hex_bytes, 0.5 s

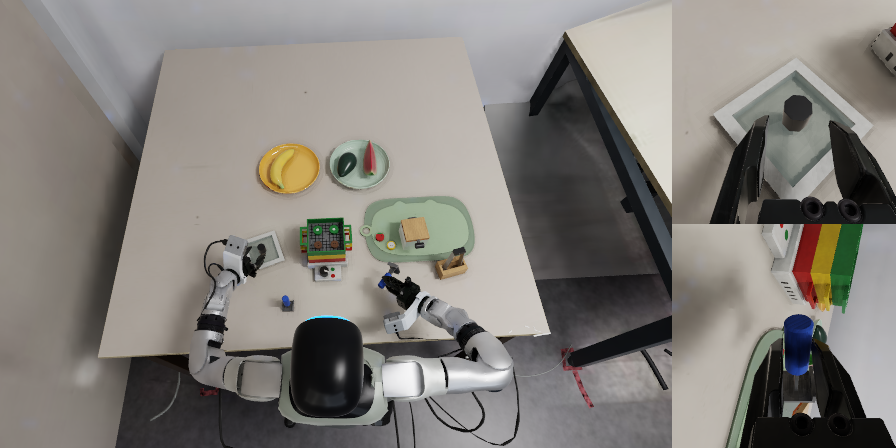R 120 1015 366, -69 37 62, -25 -93 27, 18. L -239 1048 467, 36 50 79, 91 0 -41, 41. Camera 1095, -1 88 47, 100 1 0

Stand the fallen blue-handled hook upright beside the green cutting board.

7F68327DE60D6ECCF2FFF8008008008008008007BF
